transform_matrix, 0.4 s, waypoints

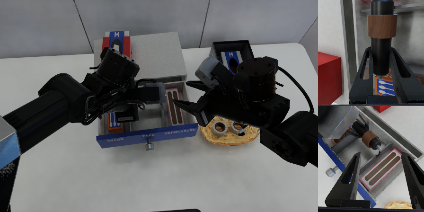R 316 -80 231, 56 69 -46, 78 -63 1, 55. L 350 29 157, 45 -38 -81, -89 -6 -46, 24. Camera 43 -8 686, 47 -2 -88, -5 -100 0
right matrix: 0.284 0.779 0.559 0.316 0.363 -0.627 0.690 -0.080 0.888 0.007 -0.460 0.231; gripper: 0.055
left matrix: -0.126 -0.886 0.447 0.350 -0.921 -0.063 -0.384 0.029 0.369 -0.460 -0.808 0.157; gripper: 0.024

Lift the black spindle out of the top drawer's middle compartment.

right matrix: 0.114 0.867 0.485 0.324 0.348 -0.492 0.798 -0.061 0.931 0.078 -0.358 0.235; gripper: 0.056
left matrix: -0.245 -0.875 0.417 0.358 -0.770 -0.086 -0.633 0.032 0.590 -0.476 -0.653 0.163; gripper: 0.012
